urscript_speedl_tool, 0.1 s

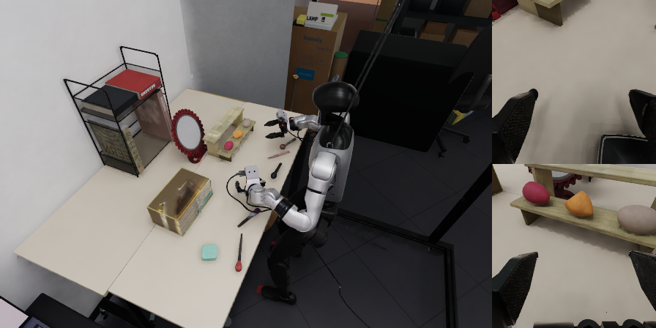R 101 883 1097, -95 30 1, 0 -2 100, 82. L 6 922 811, -22 48 85, 97 4 23, 82. Camera 974, 0 71 70, 100 0 0

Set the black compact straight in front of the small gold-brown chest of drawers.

speedl(in_tool([0.000, 0.000, 0.000, 0.00, 0.00, 0.00]), a=5) # right
rq_move(0) # right
speedl(in_tool([-0.043, 0.044, -0.082, -0.18, -0.24, 0.02]), a=5) # left
rq_move(0) # left
